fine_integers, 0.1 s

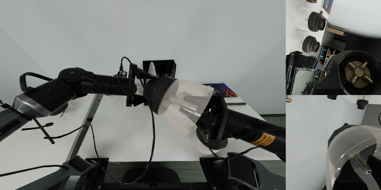R 137 -77 347, 51 86 0, -84 51 -17, 36. L 208 18 350, 14 -96 -26, 30 -21 93, 73. Camera 1 40 539, 68 3 -73, 0 -100 -3
13735,-7748,34735,-9097,13246,6696,3556,20773,1807,35020,17946,3768,-864,7321

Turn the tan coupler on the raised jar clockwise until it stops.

14174,-7888,34754,-9009,13279,6479,3600,21386,2043,34739,17983,3974,-713,5761
